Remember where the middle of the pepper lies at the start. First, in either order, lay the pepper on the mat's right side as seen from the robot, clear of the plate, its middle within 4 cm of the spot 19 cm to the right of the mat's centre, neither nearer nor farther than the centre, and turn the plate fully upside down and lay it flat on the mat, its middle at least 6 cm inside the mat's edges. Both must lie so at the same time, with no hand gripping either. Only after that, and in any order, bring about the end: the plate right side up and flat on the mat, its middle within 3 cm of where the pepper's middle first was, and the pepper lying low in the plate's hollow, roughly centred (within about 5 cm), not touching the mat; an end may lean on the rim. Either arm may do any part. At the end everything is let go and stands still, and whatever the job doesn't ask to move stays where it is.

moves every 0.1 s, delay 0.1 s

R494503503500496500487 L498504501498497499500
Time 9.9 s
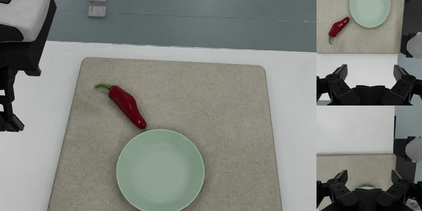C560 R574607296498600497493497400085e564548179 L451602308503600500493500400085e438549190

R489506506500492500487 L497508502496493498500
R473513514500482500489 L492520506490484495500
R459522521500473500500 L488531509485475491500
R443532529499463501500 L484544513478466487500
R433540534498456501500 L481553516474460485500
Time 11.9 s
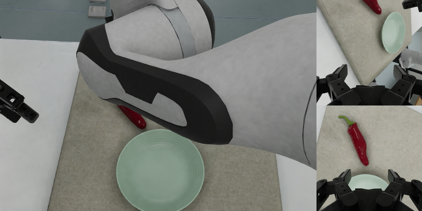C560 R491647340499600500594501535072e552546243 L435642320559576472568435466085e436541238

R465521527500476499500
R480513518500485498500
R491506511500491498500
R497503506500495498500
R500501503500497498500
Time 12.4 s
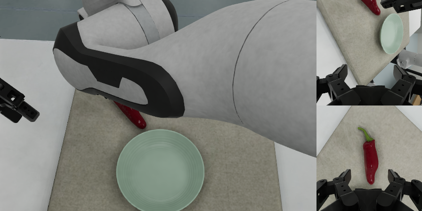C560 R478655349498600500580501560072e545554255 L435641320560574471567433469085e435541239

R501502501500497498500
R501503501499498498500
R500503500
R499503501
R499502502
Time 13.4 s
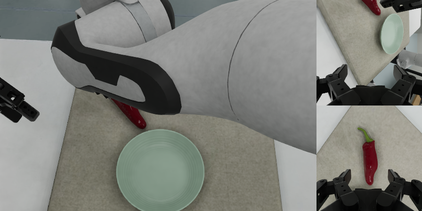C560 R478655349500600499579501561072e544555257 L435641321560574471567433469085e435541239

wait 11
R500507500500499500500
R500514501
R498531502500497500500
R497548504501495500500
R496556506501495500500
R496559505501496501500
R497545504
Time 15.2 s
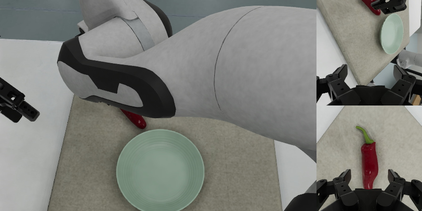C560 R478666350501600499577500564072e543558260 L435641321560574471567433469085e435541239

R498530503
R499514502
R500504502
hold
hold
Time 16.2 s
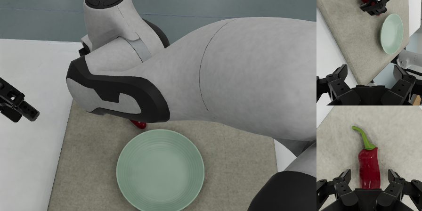C560 R477676351500600500575501566072e541562265 L435641321560574471567433469085e435541239

R501499499
R501498499
R501498499
R501498499
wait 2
R500500500500500499460
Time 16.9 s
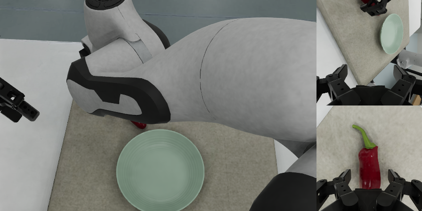C560 R477676351500600500575500566072e541561264 L435641321560574471567433469085e435541239

R500500500500500499460
R500500500500500500460
R500500500499500500460
R500500500499500500460
R500500500499500500461
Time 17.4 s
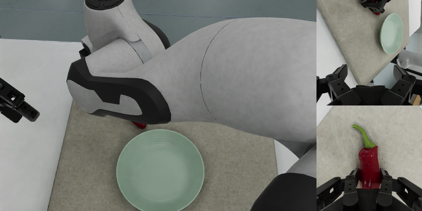C560 R477676351500600500575500566039e541561264 L435641320560574471567433469085e435541239

R500495500499500500461
R500490500499500500462
R500477500
R499465500
R498462500
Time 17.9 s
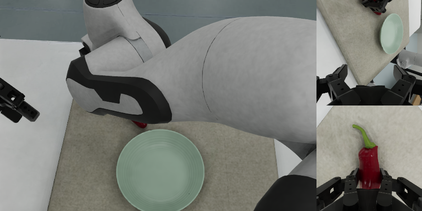C560 R478673351501600500575500566038e542560263 L435641320560574471567433469085e435541239

R497463501
R496475501
R495487501
R494496501
R494500501
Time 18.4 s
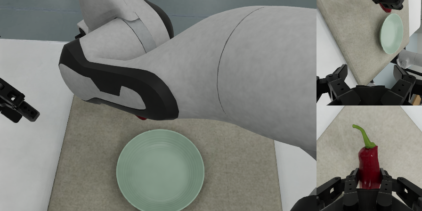C560 R478663351501600501575498566038e543557260 L435641320560574471567433469085e435541239

R494500502
R494500502
R494501502
R496502502
R497503501
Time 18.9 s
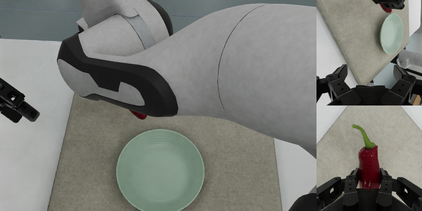C560 R477662351500600500575500566038e543557260 L435641320560574471567433469085e435541239

R499502501
hold
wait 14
R506497497
R512495494501501500490
R528491488501502500490
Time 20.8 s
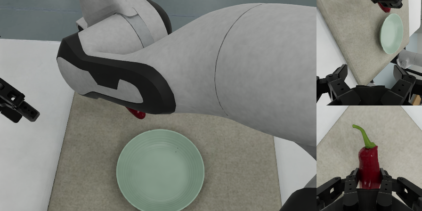C560 R477663351500600499575501566038e544557260 L435641320560574471567433469085e435541239

R543488481500503500490
R561487472500505500490
R574487466501506500490
R582491462502506500490
R585495460503506500490
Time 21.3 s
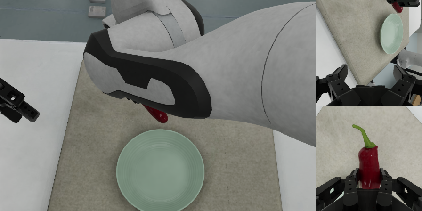C560 R493659346500600497578502562038e550551252 L435641320560574471567433469085e435541239

R585499459503506500490
R584502459503506500490
R582505460503506500490
R580507461503506501490
R576515463503506501490
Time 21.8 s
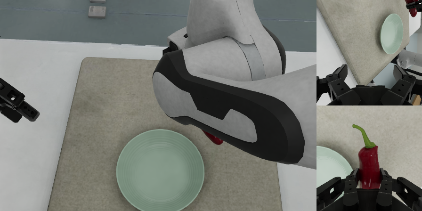C560 R521658334501600497582501557038e559543236 L435641320560574471567433469085e435541239

R573522464503506501490
R562531469503506501490
R551537473503505501490
R534535480503504501490
R522532486503502501490
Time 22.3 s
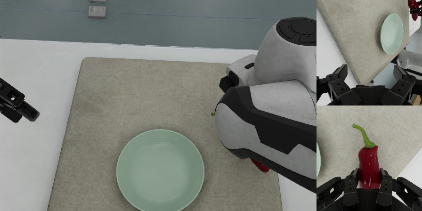C560 R549668322500600497587501550038e564540225 L435641320560574471567433469085e435541239

R511522493
R504517498
R501511502
R500509504
R500508504
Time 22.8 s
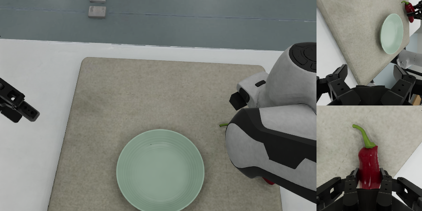C560 R553674318500600499587501549038e565540225 L435641320560574471567433469085e435541239

R500507503
R500507503
R500507503
R500507502
R500505501
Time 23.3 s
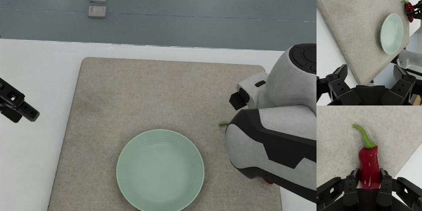C560 R553675319500600500587500549038e565540226 L435641320560574471567433469085e435541239

R500503500
hold
hold
hold
hold
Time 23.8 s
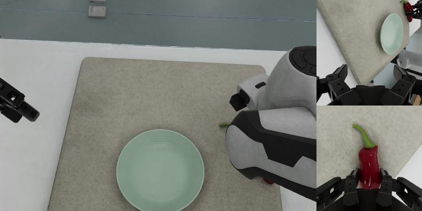C560 R554676319500600500587501549038e565541227 L435641320560574471567433469085e435541239

R499499500500500499528 L506503500500500500460
R499499500500500499528 L512507500500500500460
R500492500500500499528 L530516499500500500460
R500485500500500499520 L547524499500500500460
R504467500500501499509 L567532499500500499469
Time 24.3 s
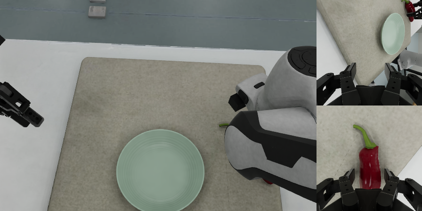C560 R553676319500600500587500549061e565540226 L438644320560575471568434468049e436541239

R507449499 L579538498499499499478
R517429498 L577537498499498500489
R526416497 L572534498498497500500
R534418495 L553525499498497500500
R540425494 L538517501498496499500
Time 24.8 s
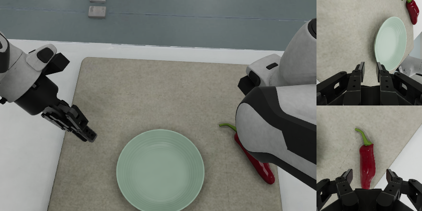C560 R555662320499600499587501549066e566540218 L461657319559575471567434465023e439541240

R536444494 L521510504498496499500
R531460494 L512505506498496499500
R521477496499500497500 L507503507498496499500
R515488496498499496500 L507502507498497499500
R512493497498499496500 L507501506498497499500
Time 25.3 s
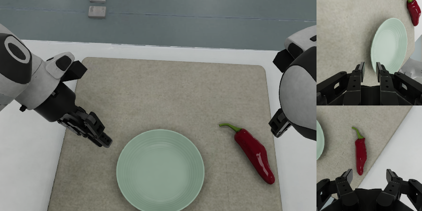C560 R564642319497600501588502548066e569540204 L469661317559576471567434465023e441541240

R511494497498500496500 L507501506497497499500
R511493498499500496500 L506502506498497499500
R511493498499500496500 L505502505
R510494498499500496500 L503502505
R507495499 L502500504
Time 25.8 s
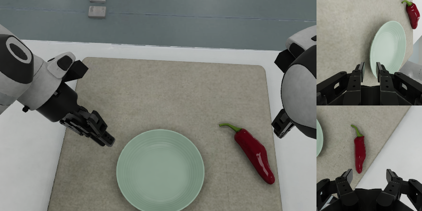C560 R565642318498600500587502549066e569540204 L470661318561575472567433468023e441541241

R504496499 L501499504
R501498499 L500498502
hold
R498500499
R498500499
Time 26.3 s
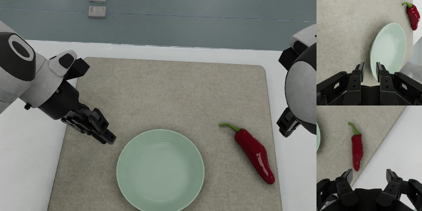C560 R567641318500600499587500549066e569540204 L471662319560575472568433469023e441541242

hold
hold
hold
hold
hold
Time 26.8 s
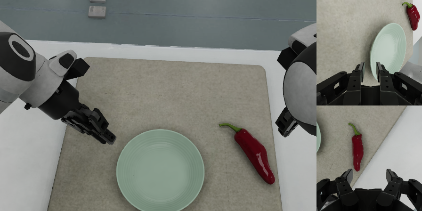C560 R566640318500600499587500549066e568540204 L471662319560575472568433468023e441541242

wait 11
L502503498
L504506497
L511512495
L517518494
L523525494
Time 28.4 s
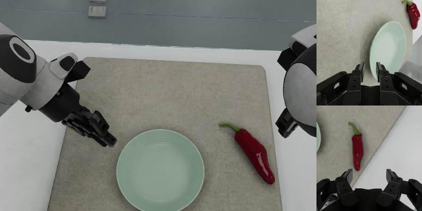C560 R567641318500600499587500549066e568540204 L472663318561574471567432469023e441541243

L525531494
L522531496
L518529497
L512523501
L511519501
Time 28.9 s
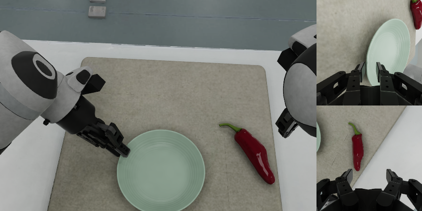C560 R567641318500600499587500549066e568540204 L478668314561574471568433470023e442541244

L510517501
L509514502
L507513502
L506511503
L505511503
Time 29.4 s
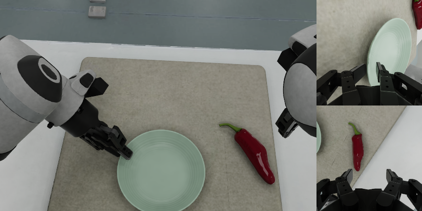C560 R567641318500600499587500549066e568540204 L480671314561574471568433471023e443542245

L505511503
L505510503
L502507503
L500503503
L498499503
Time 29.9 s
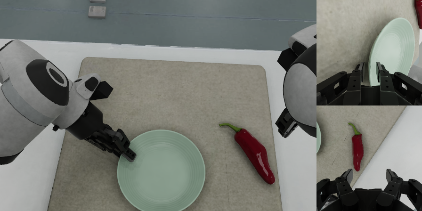C560 R567641318500600500587500549066e568540204 L481674314560574471567433469023e443542247

L498497504
L498497504
L498497503
L498497502
L499498501
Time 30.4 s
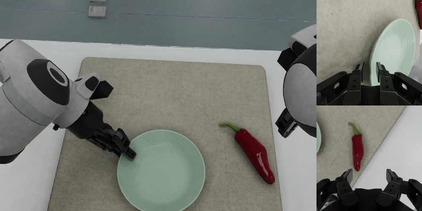C560 R567641318500600500587500549066e568540204 L481674314560575472567433468023e444542248

L499499500
hold
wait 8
L500499498499501500477
L500499498499501500477
L500499499499501500478
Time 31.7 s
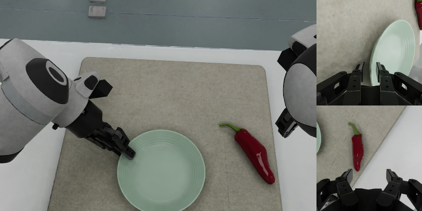C560 R567641318500600500587500549066e568540204 L481673315561574472567433468016e443542247

L499499500499500500492
L498496500500500501492
L498493500500500501492
L497481499
L495469499
L494463498
L494460498
L496468497
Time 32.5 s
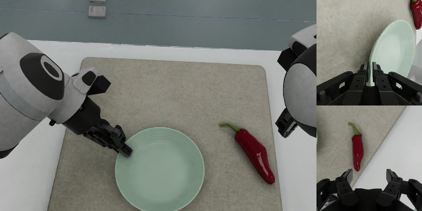C560 R567641318500600500587500549066e568540204 L480669315561574471567433468008e443542245

L498478496
L499486496
L499492495
L499493495
L499493496
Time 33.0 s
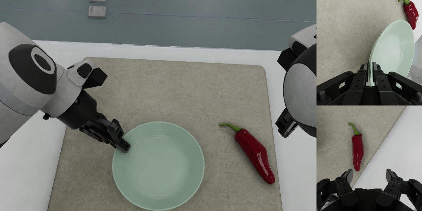C560 R567641318500600500587500549066e568540204 L480664315561574472567433468008e442541240

L499493497
L500495498
L500498498
L500501498
L500502498
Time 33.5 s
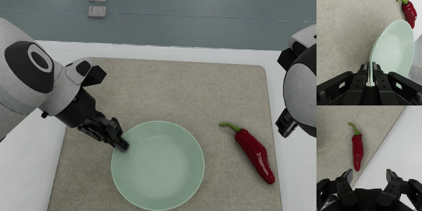C560 R567641318500600500587500549066e568540204 L480661314560575472568434468008e442540238

L500503499
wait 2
L501501502
L501501502
L501501502
L501501502
L501501502
L500501502
L500501502
L500501502
L500501502
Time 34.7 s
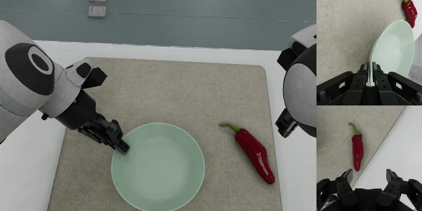C560 R566641318500600500587500549066e568540204 L480662314560575471568433469008e442540238

hold
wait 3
L499499501496497500492
L498497500493493500492
L496492499484483500492
L495487498477475500492
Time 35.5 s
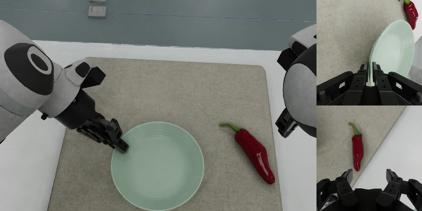C560 R566641318500600500587500549066e568540204 L479662314560575472569434470008e442540238

L493480497468467500492
L492475498462461499492
L492471499458458498492
L492469500456457498492
L492469499455459498492
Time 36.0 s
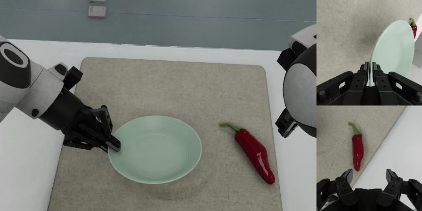C560 R566641318500600500587500549066e568540204 L475657312569566470572438532008e440540238

L492468499454460498492
L492468499452461497492
L492467499451462496492
L492467499450464496492
L492466500449466495492
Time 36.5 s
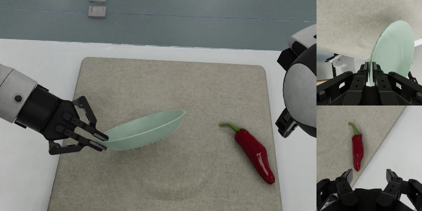C560 R566641318500600500587500549066e568540204 L471648311582551473542479588008e438540237

L492467500448468494492
L491467500448469494492
L490470500447472493492
L490472500446473492492
L490477500445475491492
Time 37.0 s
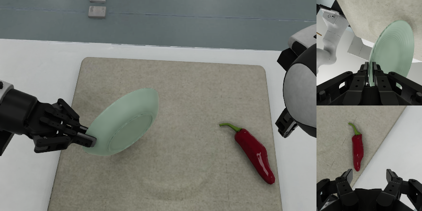C560 R566641318500600500587500549066e568540204 L467639310591535479504543590008e436540237

L490483500444476489492
L490490499443479488492
L490494499442480487492
L491499500448484486492
L492501501454486487492
